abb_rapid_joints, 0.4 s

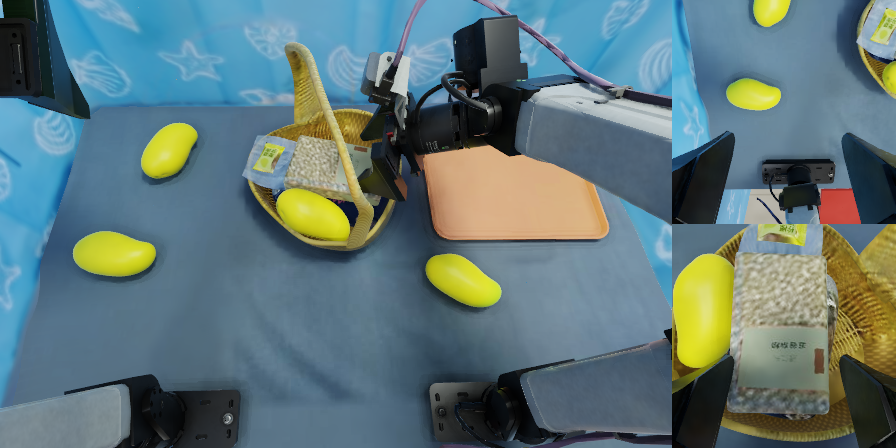R joints 9 96 59 -21 -57 -52, 338 -48 119, 16 87 -46, 98 -19 -2, 86. L joints 10 85 109 -87 6 9, 275 265 312, 47 -2 -88, -1 -100 2, 87. Camera 50 1 558, 39 -2 -92, -3 -100 1
T_ROB_R: MoveAbsJ [8.7,95.7,59.0,-20.8,-57.0,-51.6], vmax, fine, tool0;
T_ROB_R: g_MoveTo 86.0;
T_ROB_L: MoveAbsJ [10.0,85.3,109.3,-86.9,5.9,9.0], vmax, fine, tool0;
T_ROB_L: g_MoveTo 87.0;

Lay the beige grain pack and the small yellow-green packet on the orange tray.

T_ROB_R: MoveAbsJ [11.7,96.7,54.6,-10.9,-54.1,-47.3], vmax, fine, tool0;
T_ROB_R: g_MoveTo 87.0;
